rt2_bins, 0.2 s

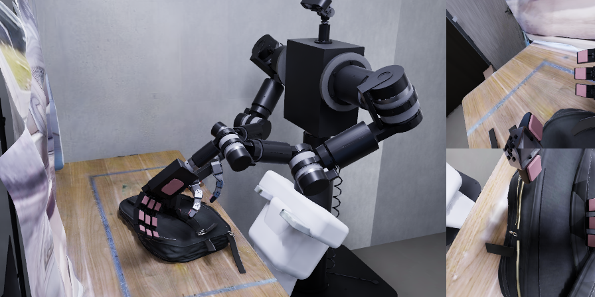R 532 74 79, 9 90 -42, 79 -32 -52, 104, tips -32 87 165, 44 193 212, 41 217 185, 38 239 158. L 683 325 161, -18 -10 -98, -90 -38 21, 104, tips -30 -94 162, 23 -204 203, 17 -228 178, 18 -247 147. Camera 1022 1682 915, -32 -88 -34, -94 34 0

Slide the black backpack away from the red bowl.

0 116 132 127 128 129 131 30 128 128 128 129 128 128 129 128 128 129 128 128 133 101 126 76 135 141 39 128 128 128 128 128 128 128 128 128 128 128 128
